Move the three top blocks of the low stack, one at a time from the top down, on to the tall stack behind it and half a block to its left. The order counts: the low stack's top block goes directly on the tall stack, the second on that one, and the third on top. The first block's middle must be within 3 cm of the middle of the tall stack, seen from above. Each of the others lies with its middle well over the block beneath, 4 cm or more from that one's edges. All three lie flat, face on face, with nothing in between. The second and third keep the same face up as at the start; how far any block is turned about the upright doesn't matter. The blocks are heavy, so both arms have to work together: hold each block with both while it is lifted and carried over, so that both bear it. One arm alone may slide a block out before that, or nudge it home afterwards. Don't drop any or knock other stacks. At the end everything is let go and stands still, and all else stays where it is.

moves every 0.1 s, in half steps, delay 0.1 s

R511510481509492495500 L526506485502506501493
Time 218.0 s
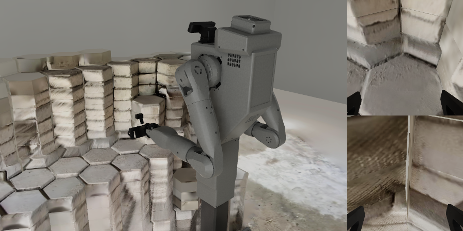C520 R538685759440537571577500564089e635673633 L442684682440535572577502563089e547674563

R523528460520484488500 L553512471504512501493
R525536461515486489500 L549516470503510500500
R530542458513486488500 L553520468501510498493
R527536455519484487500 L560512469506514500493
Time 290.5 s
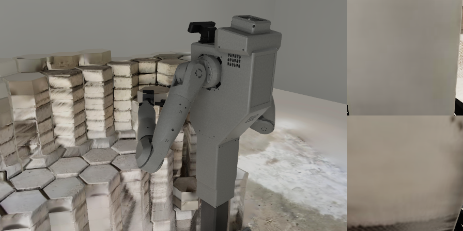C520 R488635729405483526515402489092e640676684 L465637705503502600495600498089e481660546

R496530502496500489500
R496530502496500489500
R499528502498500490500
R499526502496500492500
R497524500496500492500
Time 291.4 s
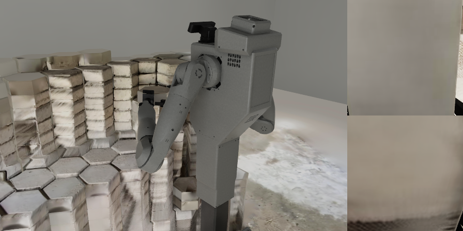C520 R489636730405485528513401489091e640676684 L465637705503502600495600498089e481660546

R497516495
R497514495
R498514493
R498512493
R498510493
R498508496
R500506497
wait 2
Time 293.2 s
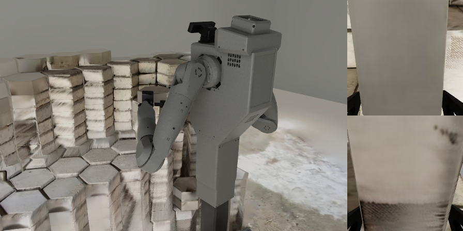C520 R493638726404499527500400497091e644674684 L465637700503504600497600496089e482657540

R514502493495500493500 L503500487
R508500496 L504498493
L503498497
hold
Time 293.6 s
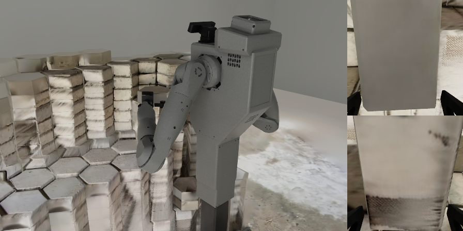C520 R495638725404503527497400499091e646673684 L465638698503505600498600495089e482656538

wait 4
R500498500 L500498497
R499496502 L500496497
R500496500500500500460 L498496499500500500460
R500496500500500500460 L500498500500500500460
R500498500500500500460 L500500500500500500460
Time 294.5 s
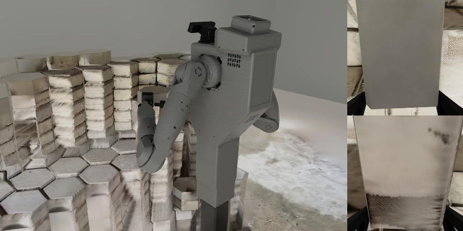C520 R495638725404503527497400500075e646673684 L465637698503505600498600495075e482656538

R500500500500500500460 L500496500501500498460
R499500502500502500460 L500496500501500498460
R499500502500500500460 L500496500501500498460
hold
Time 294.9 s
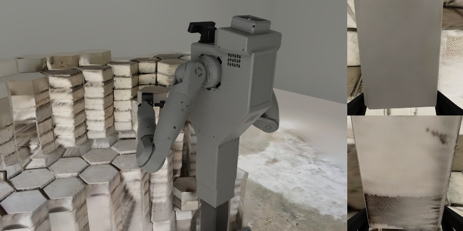C520 R495638725404503527497400500074e646673684 L465638698503505600498600495074e482656538

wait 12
R500494500 L500492500
R500488500 L500486500
R500486500 L500482500
R500484500 L500478500
R500480500 L500478500
R499478502 L502476501
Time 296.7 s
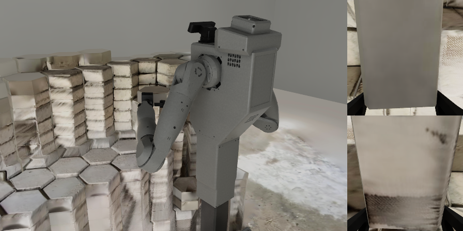C520 R495637725404504527496400500074e646673684 L465637698503506600499600494074e482656538

R499478504 L502476501
R498476506 L499474502
R494476508 L495474506
R490476512 L491474511
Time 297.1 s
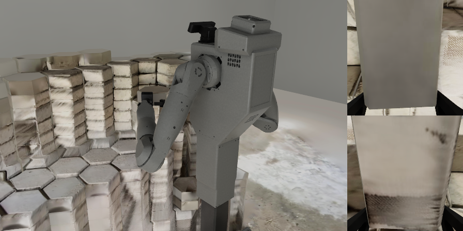C520 R495637725404506527494400502074e645673685 L464637698503507600501600493074e481655538

R486480517 L488476514505500504490
R485480518503502505490 L487476515506500505490
R485478518503502505490 L484476516507498504490
R485476518503502505490 L486474517507498504490
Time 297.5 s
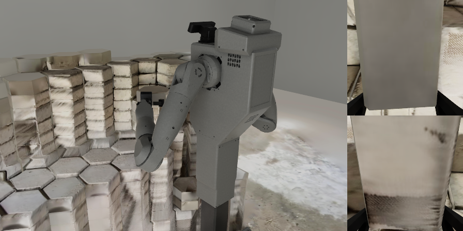C520 R493637727404507526493400502074e643674686 L463637699503509600501600491074e480656540

R483476520505502507490 L486472517507500504490
R500500500500500500490 L500500500500500500490
R500500500 L500500500500500500490
R508500494 L501496498
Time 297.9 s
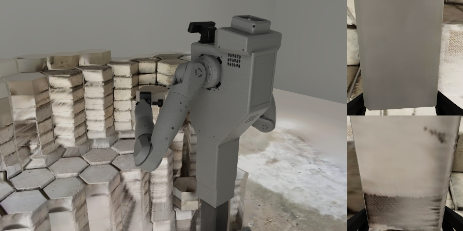C520 R492637728404508526492400502074e642674687 L462637700504509600500600491074e479656541

R508496494 L500492500
R507496495 L500492500
R505492494 L500488500
R505486494 L500482500
R505482494 L500480500
R507480495 L500478500
R505478497 L500478500
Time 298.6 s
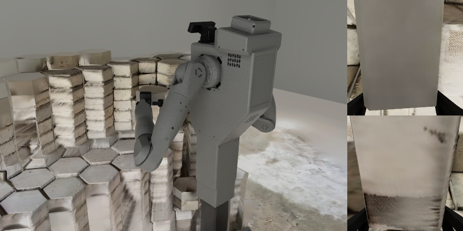C520 R492637728404508526492400503074e642674687 L462637700504509600500600491074e479656541

R504476498 L500476500
R504476498 L499476502
R504476498 L499476502
R503478500 L497476503
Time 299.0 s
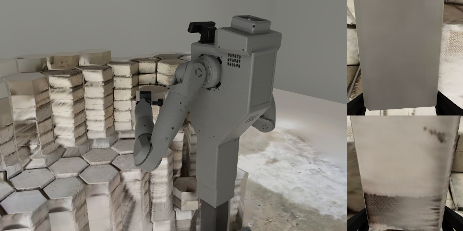C520 R492637728404509526491400503074e642674688 L462637700504510599501600490074e479656541

R502478501 L496478505
R499480504 L495478506
R498480506 L492478509
R495480509505502504490 L490478512
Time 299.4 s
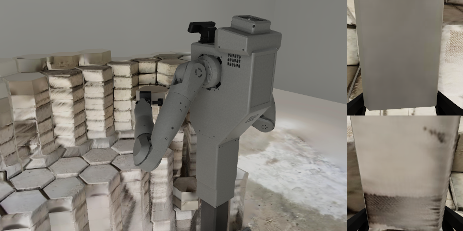C520 R492637728404510526491400504074e642674688 L462637700504510599501599489074e478656542

R494480510505502504490 L488480514
R500500500500500500490 L500500500500500500490
R500500500 L500500500
R500496500 L506498492
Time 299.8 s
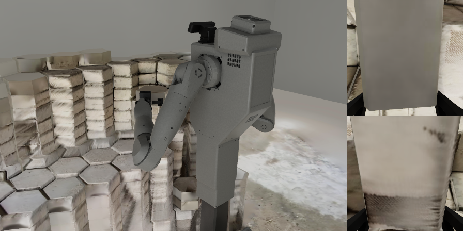C520 R492637728404510526491401504074e641674688 L462637701505511599501599489074e478656542

R500494500 L506496492
R500494500 L504492495
R500494503 L504492495
R500494503 L504492495
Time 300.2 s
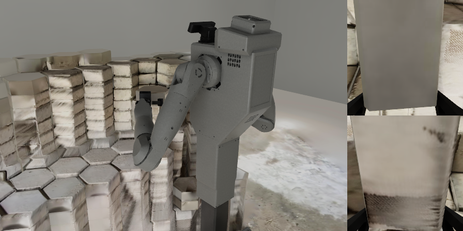C520 R492637728404510526490401503074e641674688 L462637701504510599501599490074e478656542

R500490500 L504484495
R500484503 L503478497
R500480503 L504472495
R500476503 L505468497
R500480503 L504470498
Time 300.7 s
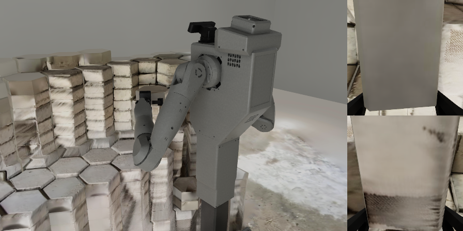C520 R492636728404512525489401504074e641674689 L462637700503512599502599488074e478656542

R502482504 L504474498
R502484504 L505476497
R502484504 L505478497
R502484504 L505476497
R502484504 L505476497
R502486504 L505476497
R502486504 L505476497
R500486503 L504476498505502504490
R500488503 L504476498505502504490
R500488503 L505476497
R500490503 L505478497
R500490503 L504476498
R500490503 L504474498505502504490
R500490503 L504476498505502504490
R500492503 L505478497
R500492503 L505476497505502504490
R500492503 L504476498505502504490
R500494503 L506474500505502504490
R500494503 L504476498505502504490
R500494503 L505478497
R499494502 L505478497
R500494500 L504476498505502504490
R500494500 L504476498505502504490
R500496500 L504476498505502504490
R500496500 L505478497
R500496500 L505478497
R500496500 L504476498505502504490
R502496501 L504474498505502504490
L504476498505502504490
L505478497
L505478497
L504476498505502504490
R497498503 L502474501505502504490
R494498508 L499476504505502504490
R492498509 L499478504
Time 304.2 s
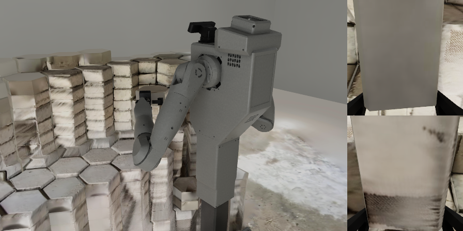C520 R492636728404513525488401505074e640674689 L462637700503512599503599488074e478656542

R491498511 L496478507
R491500511 L495478509505502504490
R490500512 L495478509506502502490
R491500511 L495480509506500502490
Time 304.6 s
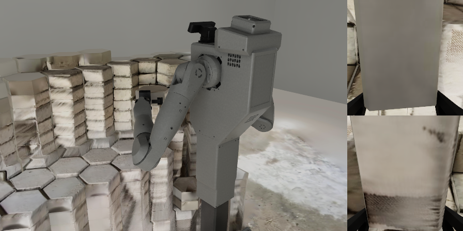C520 R492636728404513525488401505074e639675690 L461636701504513599503599487074e477656543

R489500509 L495480509506500502490
R489500509 L494480508505500504490
R491500508 L492480506505500504490
R491500508 L494480508505500504490
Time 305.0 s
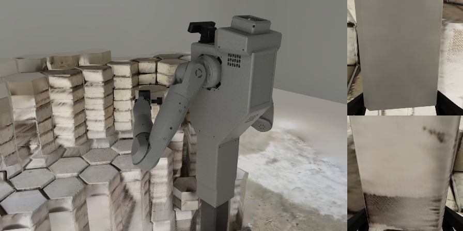C520 R491636730404513525488401505074e639675690 L461636702505513599503599487074e476656544

R491500508 L494480508506500502490
R492500506 L495480506506500502490
R492500504 L495480503506498502490
R492500504 L495480503506498502490
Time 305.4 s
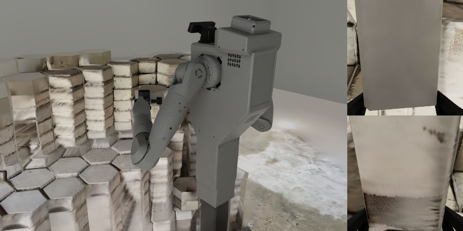C520 R490636730404513525488401506074e638675691 L460636702505513599503599487074e476657544

R492500504 L495480503506500502490
R493498502 L497480503506500502490
R493500502 L496482502506498502490
R494500500 L499482502
R496500502 L499484502
R494500500 L499484502
R494500500 L499486502
R494500500 L499486502
R494500500 L500488500
R494498500 L500488500
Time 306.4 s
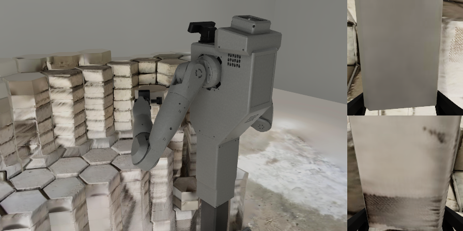C520 R490636731404513526488401505074e638675691 L460636703505513599503599487074e476657545

R496498499 L500488500
R496498499 L500490500
R496500499 L500490500
R496500499 L500490500
R496498499 L500490500
R496498499 L500492500
R496498499 L500492500
R496498499 L500492500
R496498499 L500494500
L500494500
L500494500
L500496500
L500496500
L500496500
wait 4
R496500502 L497498503
R493500505 L495500506
R492500506 L494500508
R492502506 L492500509
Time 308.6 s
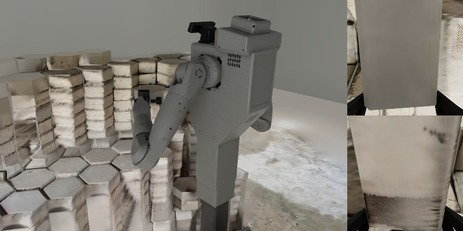C520 R489636731404512526489401506074e637675691 L459636703504512599502599488074e476657545

R493502505 L494500508
R495502506 L494500508
R495502506 L495500509
R495502506 L495502509
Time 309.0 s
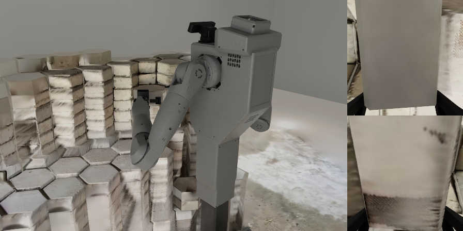C520 R488636733404512526489401506074e635675692 L458636704504512599501599488074e475657546

R495502503 L494502508
R496502502 L495502506
R496502502 L495502506
R496502502 L495502506
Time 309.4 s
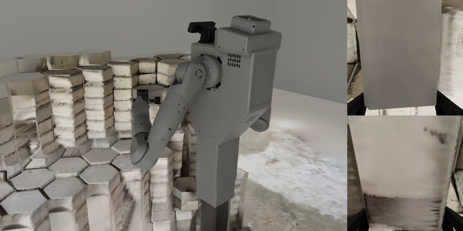C520 R487636734404512526489401506074e634676693 L458636705504512599501599488074e474658548

R496502502 L494502508
R496504502 L494502508
L496504505
L497504503
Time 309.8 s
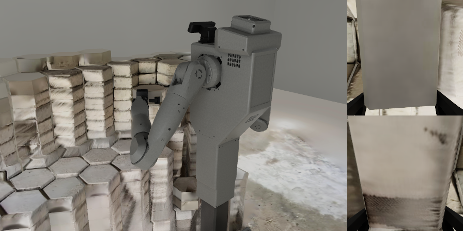C520 R486636735404512526489401506074e633676693 L457636706504512599501599488074e474658548

R500502497 L497504503
R500502497 L497504503
R500502497 L497502503
R500502497
R500502497
R500502497
R501502496
R501502496
R500502497
R500502497
hold
R501508496503500500490 L498508499500500500490
R501512496504500501490 L500512497502500501490
R501516496 L500516497
R501520496504498501490 L500520497500500503490
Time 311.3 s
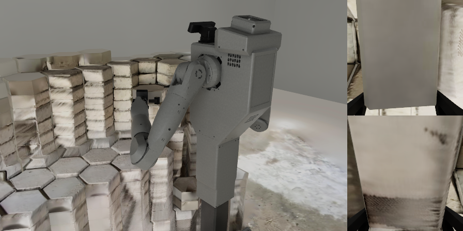C520 R486637735404510527490401504074e634676693 L457637706505510599501599489074e474658549

R501522496 L500520497500500503490
R501524496503498503490 L501524496
R501526496 L503526497500498503490
R501530496500500500490 L503530497
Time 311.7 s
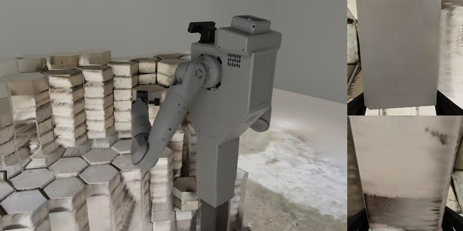C520 R486637735404507526493400501074e635676692 L457637706505508600499600492074e475659548

R501530496 L503530497
R500530497 L503530497
R500530497497500495490 L501530498
R500530497497500495490 L501528498
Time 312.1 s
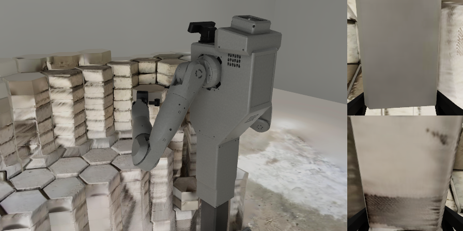C520 R486637735404504527495400499074e636676691 L457637706504506600498600494074e476659548

R500530497497500495490 L503530497
R500530497495500496490 L501526498
R500528497494500495490 L501526498
R498526499495500493490 L501524498494500500490
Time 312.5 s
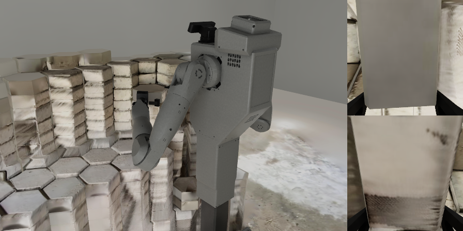C520 R486637734404503527496400498074e636675691 L457637706504505600498600495074e476659548

R498526499495500493490 L501522498
R498522499497500495490 L501520498
R500520497497500495490 L503520500494502500490
R500518497 L501518498
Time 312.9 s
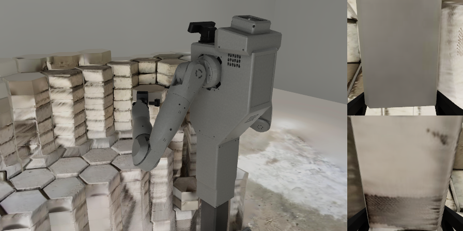C520 R486637735404503527496400499074e636675691 L457637706504504600498600496074e477659547

R500514500 L501516498
R500512500 L501516498
R500510500 L503514500
R500510500 L503512500
R500510500 L503510500
R501508498 L501510498
R500508500 L500510500
R500508500 L500508500
R500508500 L500506500
R500508500 L500506500
R500508500 L500506500
R500508500 L500504500
R500508500 L500504500
R500506500
R500506500
R502506501
R502506501
R500506500
R501506498
R500506500
R500502500 L501500498
R500498500500500500490 L503496497
R500498500500500500518 L503494497502500501517
R500498500501500498518 L501492498502500501517
R500500497501500498516 L501492498502500501516
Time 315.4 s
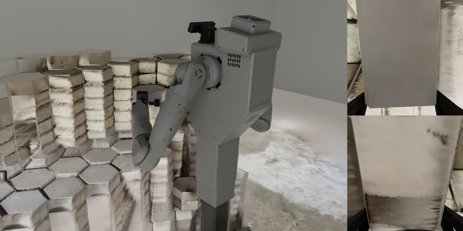C520 R486637735404503527496400498080e636675691 L457638706505505600496600495080e476659548

L500484500505498494500
L500484500505498494500
L500484500505498494500
L498490499
